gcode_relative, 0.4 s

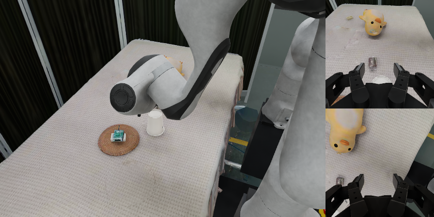R 364 -244 225, 0 -1 -100, -90 -43 1, 58. L 452 33 139, 13 -77 -63, -99 -16 0, 58. Camera 147 643 692, 31 -69 -66, -91 -41 1

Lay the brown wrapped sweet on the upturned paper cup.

T1 G91 G1 X0.0 Y0.0 Z0.0 A0.0 B0.0 C0.0 S57.6
T2 G91 G1 X14.7 Y-29.7 Z-18.1 A16.4 B2.8 C0.7 S57.6
